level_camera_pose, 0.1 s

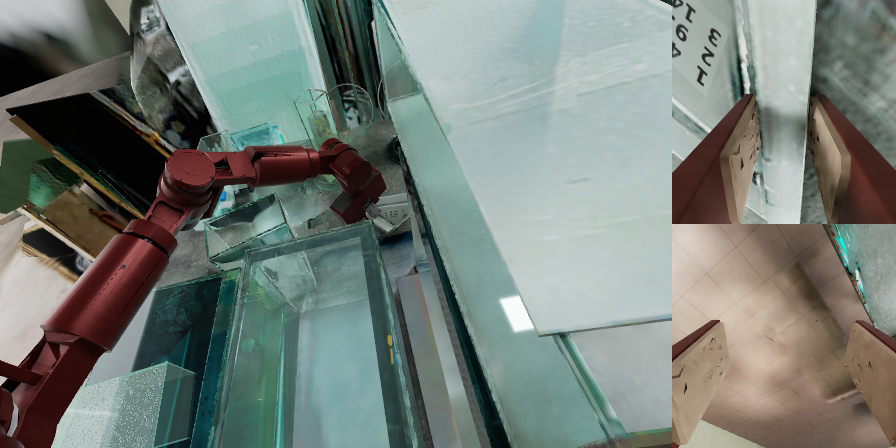R 349 191 -165, 22 97 -7, 52 -6 86, 54. L -83 660 581, 11 97 20, -74 21 -64, 20. Base. Head 34 54. Camera 678, -20 74 64, 96 26 0
R587548209522597493552494586054 L479665395511597520426521436020 B500500500 E500500

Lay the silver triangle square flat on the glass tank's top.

R587548209522597493551494586053 L479664394510598519426520436000 E499500
